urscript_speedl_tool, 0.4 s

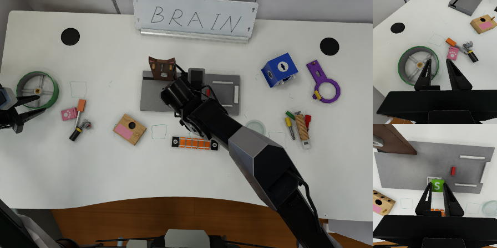R 24 900 216, 1 90 43, 100 1 -4, 29. L -416 893 208, 69 57 44, 54 -1 -84, 39. Camera 951, 0 99 17, 100 0 0

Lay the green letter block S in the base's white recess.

speedl(in_tool([0.000, -0.014, 0.005, -0.02, -0.01, 0.03]), a=5) # right
rq_move(255) # right
speedl(in_tool([0.000, 0.000, 0.000, 0.00, 0.00, 0.00]), a=5) # left
rq_move(154) # left
